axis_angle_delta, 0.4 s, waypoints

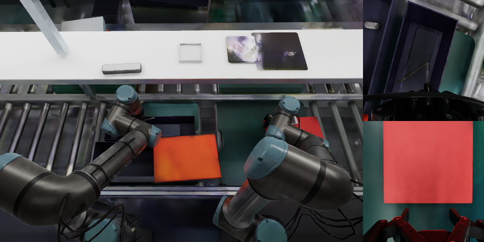R 469 -413 37, 0 0 -100, -100 -5 0, 86. L 519 225 113, 14 0 -99, 95 27 14, 4. Camera -6 0 1153, 45 2 -89, 1 -100 -2

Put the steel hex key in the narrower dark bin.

right position: 0.0 0.0 0.0
left position: -0.1 -0.1 -3.0; rotation: 0.00 0.67 -0.75 0.2; gripper: 0.0
